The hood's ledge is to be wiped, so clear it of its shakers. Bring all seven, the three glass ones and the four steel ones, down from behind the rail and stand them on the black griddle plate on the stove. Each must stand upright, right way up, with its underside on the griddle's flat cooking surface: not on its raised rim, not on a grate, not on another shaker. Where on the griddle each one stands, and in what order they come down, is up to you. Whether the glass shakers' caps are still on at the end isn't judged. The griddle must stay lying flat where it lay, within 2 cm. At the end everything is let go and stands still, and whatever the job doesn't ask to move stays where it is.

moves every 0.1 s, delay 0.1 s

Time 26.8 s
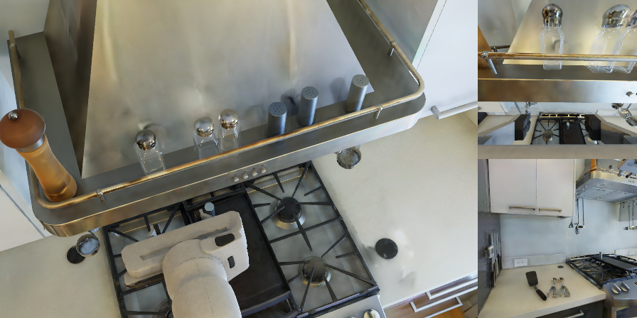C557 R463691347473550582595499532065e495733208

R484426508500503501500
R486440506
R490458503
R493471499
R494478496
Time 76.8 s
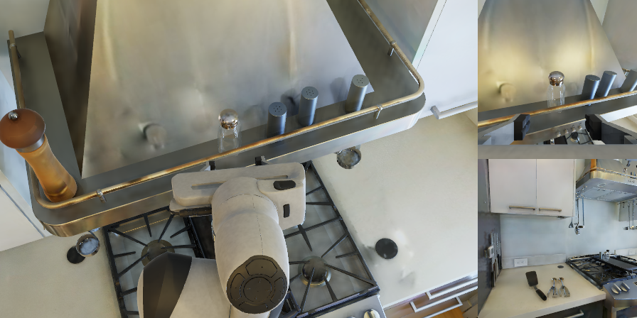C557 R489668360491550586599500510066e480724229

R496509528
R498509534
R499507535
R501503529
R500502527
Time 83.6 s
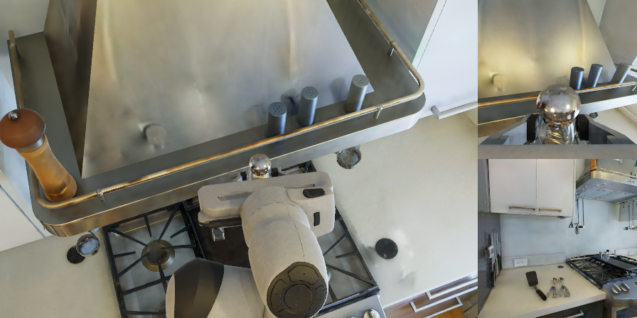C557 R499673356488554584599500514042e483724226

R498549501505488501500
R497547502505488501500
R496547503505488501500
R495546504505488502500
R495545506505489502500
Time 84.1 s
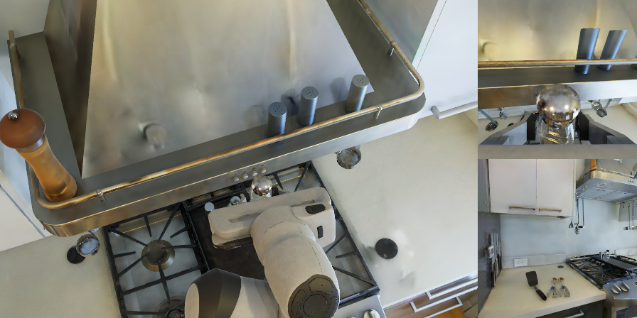C557 R500692358480554582597500524042e485728217

R495544507505489502500
R495544508505489502500
R495543510505489502500
R495542512506490502500
R494541513506490502500
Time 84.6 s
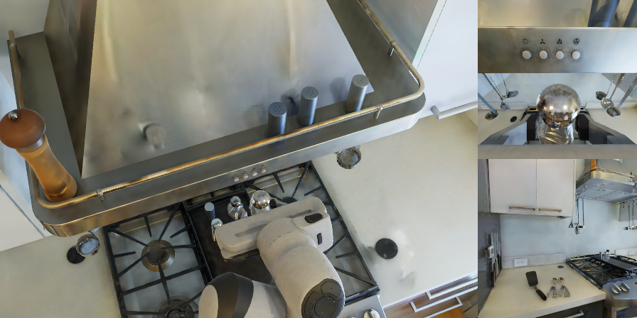C557 R500711361472554579595500533042e489730213

R494541515505490502500
R493540517505490502500
R494539519505491502500
R494539522505492501500
R494540525505492501500
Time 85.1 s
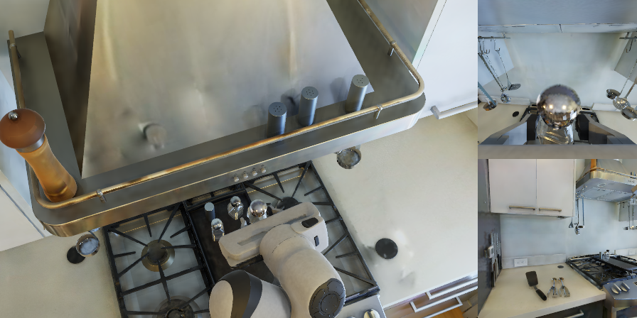C557 R499729365465554577591501541042e494730213

R495540528504492501500
R495541531504492501500
R496541533504493501500
R496542534503493501500
R496542534503494501500
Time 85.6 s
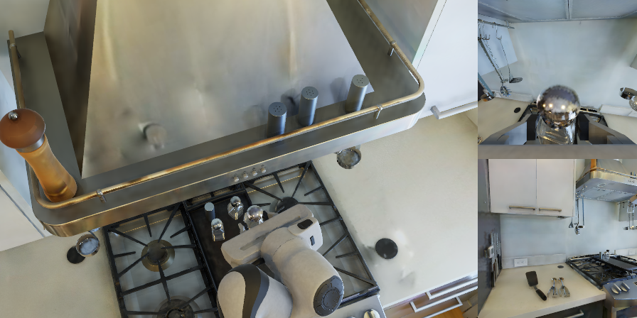C557 R497747371457552574587501550042e502728218

R496543534503494500500
R497543534503494500500
R497543534503494499500
R497544534503495499500
R497544534503496499500
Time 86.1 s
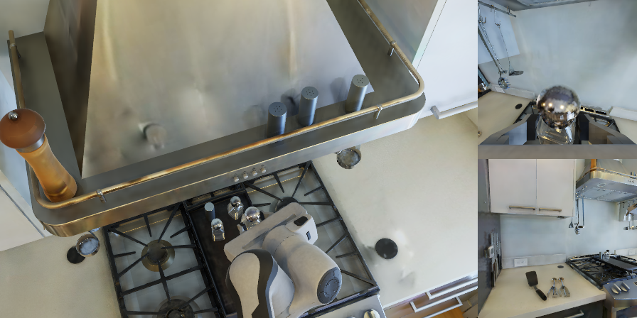C557 R496762378451551570582502557042e508725227

R497545534502497499500
R497545534502498498500
R498545534502499498500
R499545536502500497500
R499544537502500497500
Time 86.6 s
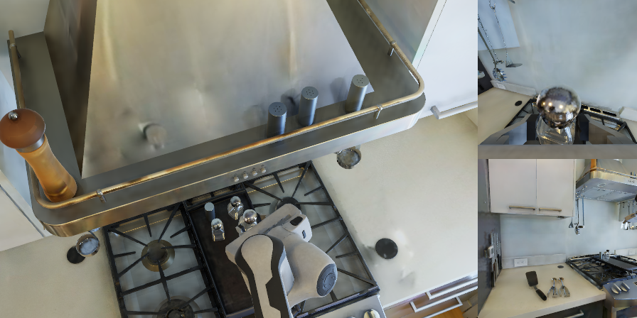C557 R495779384446550568579503561042e511723240

R500544538502501496500
R499545539502501496500
R499546539502501496500
R499546539502501496500
R499547539502501495500
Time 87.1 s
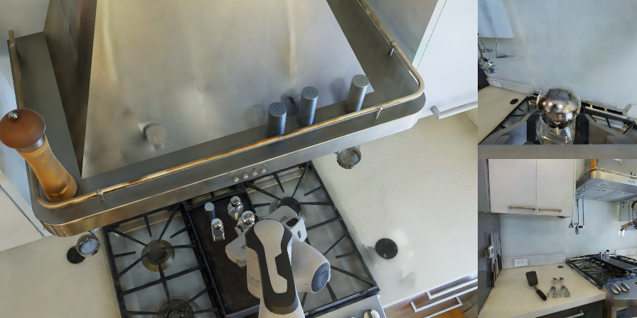C557 R494795391445549568579504561042e507721255

R499547539502501495500
R499548539502501494500
R499549539502501494500
R499550539502501494500
R500550539502500495500
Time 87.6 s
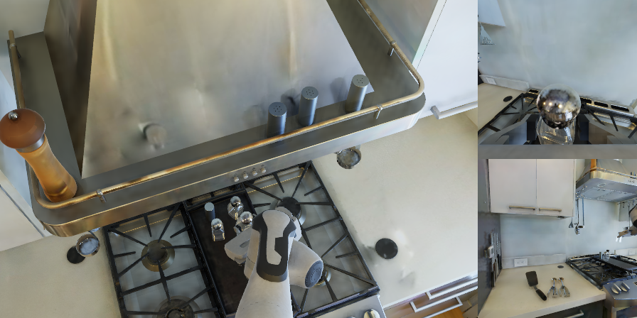C557 R493811399445549568579505561042e495722272

R501551538502500495500
R503552538503501495500
R503552538503501494500
R501553536503500494500
R500554535503500495500
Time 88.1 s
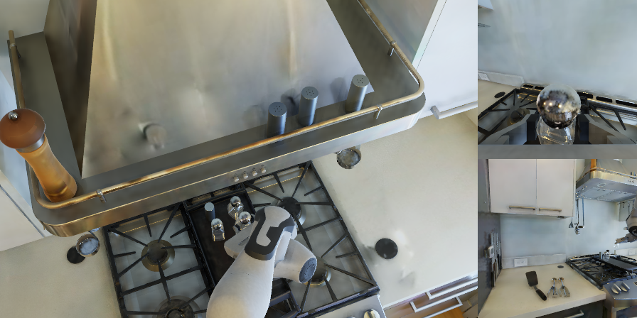C557 R492828407446550568580505560042e483728290

R500555534503500496500
R501555529503500496500
R501553525503500496500
R501548522504500496500
R501540519504500496500
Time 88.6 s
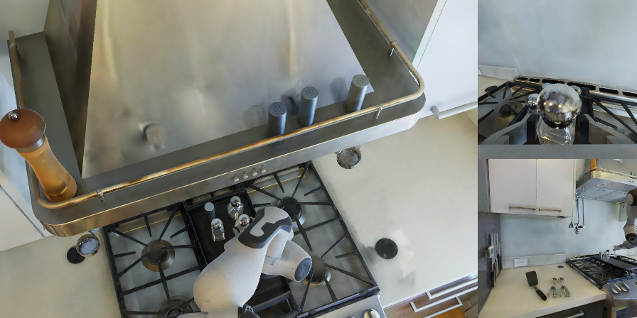C557 R492845412446551567580505560042e476738304

R501530518504500496500
R502524516504500496500
R501520515505500496500
R501519514505500497500
R501519513505500497500
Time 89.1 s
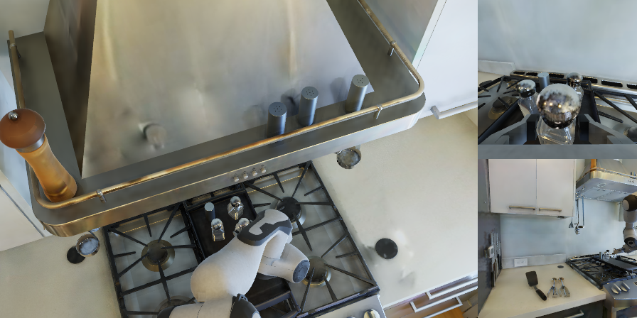C557 R492854414446551567580504560042e474744310

R501517513504500497500
R501517513504500497500
R501517513504500497500
R501518513505500497500
R501517513505500497500
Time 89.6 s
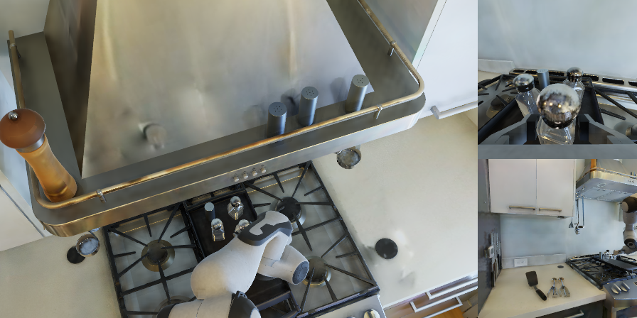C557 R492857414446551567580505560042e474746312

R501515512504500496500
R501512512504500496500
R501510513504500496500
R500509512505500497500
R501509512504500497500
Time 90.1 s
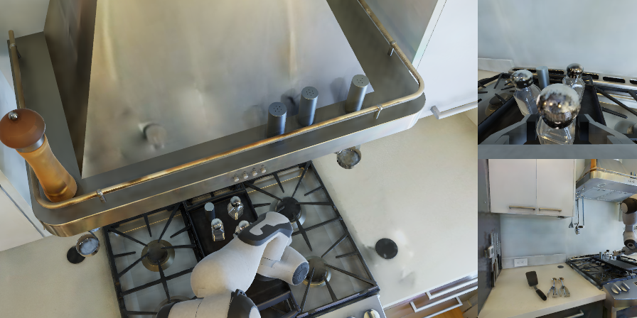C557 R492859414447551568580504560042e474747313

R501509510503500497500
R501508507
R501504505
hold
hold
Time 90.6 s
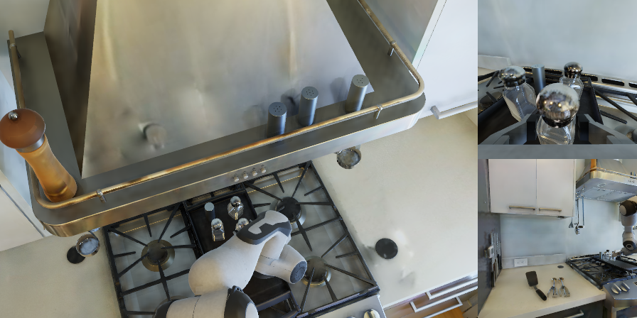C557 R492861417448550569580500561042e473750315

R501500497
R500500497
R500500497
R500500497
R500500497500500500526
R500500497500500500526
R499500497500500500517
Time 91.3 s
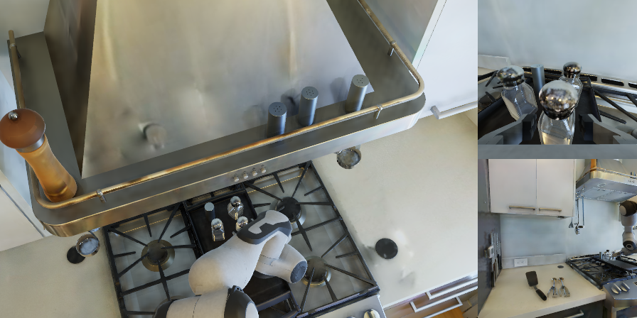C557 R492861417448550569580500561068e473750315

hold
R499498500
R499498500
R499497500
R499497500
R504486494
R509475488
R517455476
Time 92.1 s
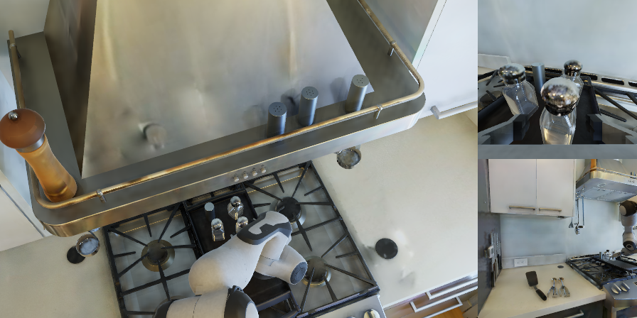C557 R493861417448550569580500560068e474747313

R523437465
R520423458499502500500
R511438464
R504436462498503502500
R499436461496504503500
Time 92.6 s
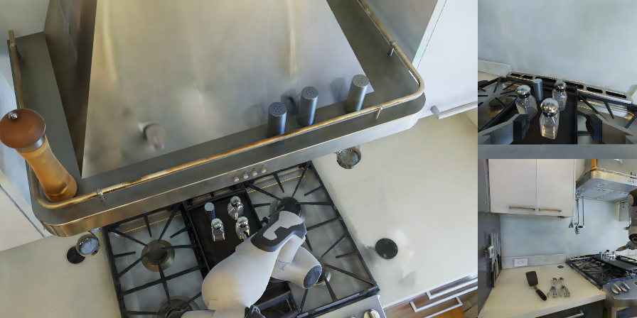C557 R502842410451549572582496558068e480736301

R500429461496506503500
R500421460497508503500
R500417458498508504500
R498439465498505504500
R499440465499505504500
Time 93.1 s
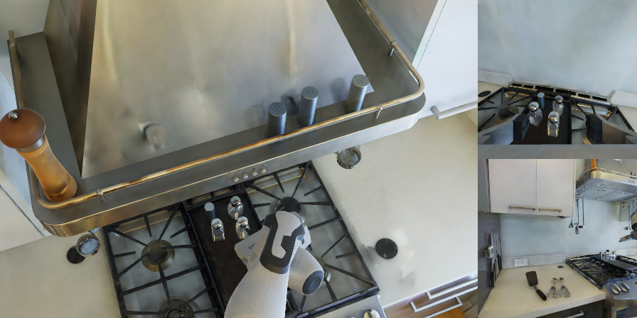C557 R503817400459550576587496550068e492723277

R500440465498505504500
R501432464497507503500
R501423463499508503500
R503418461500509503500
R505418459501509503500
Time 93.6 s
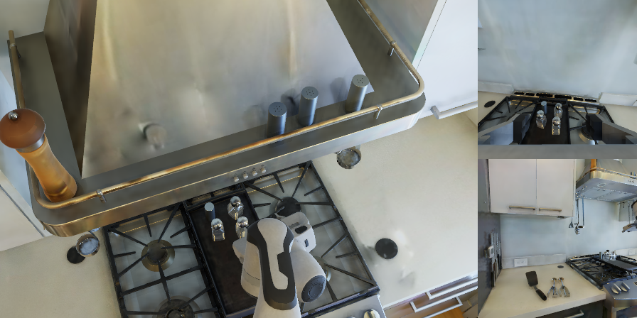C557 R504793391465552578591498542068e505721252

R507420459501509502500
R509424459501510502500
R509427460500510501500
R508429461499509501500
R508428462499510501500
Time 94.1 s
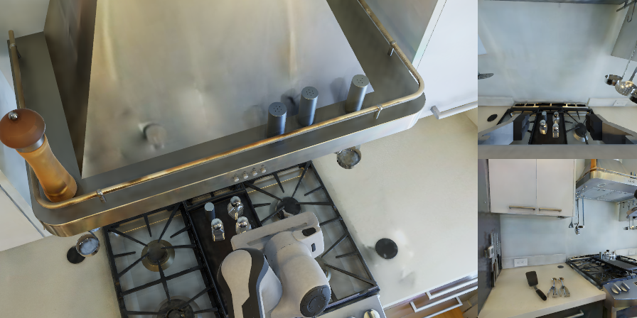C557 R506762379473549583595499531068e501724228

R508427464499510501500
R507423468499510501500
R507422471498510501500
R507420476498510501500
R507420481498511501500
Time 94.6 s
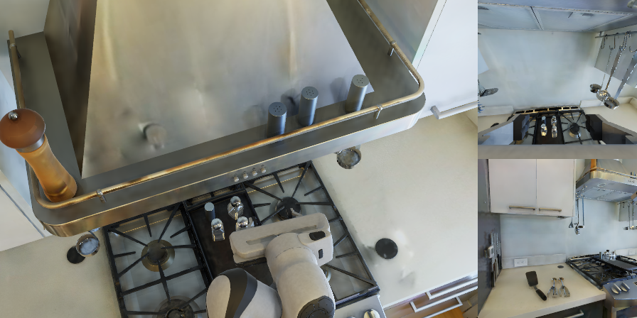C557 R507734368482549585598499522068e487729214

R506419487498511500495
R505419491498511500495
R505419497497511500493
R505418503497511501493
R507418511497511501495
